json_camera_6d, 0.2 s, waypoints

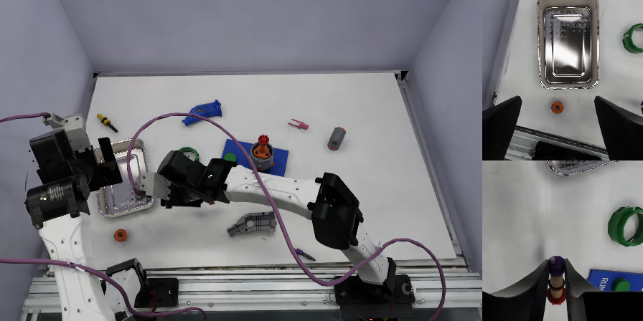R -152 97 933, -54 22 81, -2 -97 25, 18. L -342 32 802, -21 -26 94, 96 -24 15, 86. Camera 969, 1 -50 -87
{"right": {"position": [-0.152, 0.097, 0.933], "rotation": [-0.842, -0.119, -0.527, -0.019, -0.968, 0.249], "gripper": 0.018}, "left": {"position": [-0.342, 0.032, 0.802], "rotation": [-0.189, -0.934, -0.303, 0.959, -0.241, 0.148], "gripper": 0.086}}

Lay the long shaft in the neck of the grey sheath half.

{"right": {"position": [-0.118, 0.135, 0.933], "rotation": [-0.927, 0.084, -0.366, -0.224, -0.906, 0.358], "gripper": 0.000}, "left": {"position": [-0.356, 0.029, 0.802], "rotation": [-0.250, -0.895, -0.371, 0.922, -0.337, 0.191], "gripper": 0.086}}
